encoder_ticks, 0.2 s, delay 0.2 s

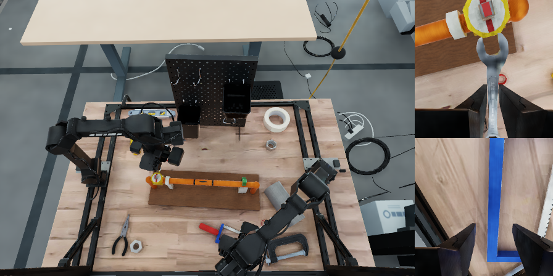R joints 40 131 106 -65 0 63, -287 -130 36, 1 -2 -100, 93 -38 1, 37. L joints 8 94 83 -78 1 115, 35 168 169, 0 0 -100, 31 95 0, 11. Camera -314 -31 1029, 45 2 -89, 0 -100 -3
2508,3541,3251,1310,2043,2761,37,2136,3112,2988,1159,2054,3354,11

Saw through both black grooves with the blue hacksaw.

2508,3558,3221,1356,2044,2761,36,2098,3104,3035,1103,2051,3317,0
